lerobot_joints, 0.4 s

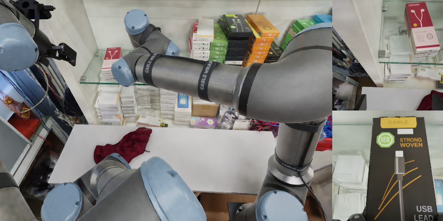R joints -35 -108 -86 -56 65 49, 598 118 284, 52 1 -85, 2 -100 0, 70. L joints -44 -53 -110 -85 69 41, 375 371 434, 51 2 -86, 2 -100 0, 88. Camera -119 -6 773, 66 4 -75, 4 -100 -2
{"right_j1.pos": -35.1, "right_j2.pos": -108.2, "right_j3.pos": -86.1, "right_j4.pos": -55.6, "right_j5.pos": 65.2, "right_j6.pos": 49.0, "right_grip.pos": 79, "left_j1.pos": -43.7, "left_j2.pos": -52.9, "left_j3.pos": -109.8, "left_j4.pos": -84.9, "left_j5.pos": 69.5, "left_j6.pos": 40.7, "left_grip.pos": 100}

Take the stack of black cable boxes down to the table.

{"right_j1.pos": -33.1, "right_j2.pos": -104.7, "right_j3.pos": -87.2, "right_j4.pos": -58.8, "right_j5.pos": 64.4, "right_j6.pos": 51.1, "right_grip.pos": 35, "left_j1.pos": -43.7, "left_j2.pos": -52.9, "left_j3.pos": -109.8, "left_j4.pos": -84.9, "left_j5.pos": 69.5, "left_j6.pos": 40.7, "left_grip.pos": 100}
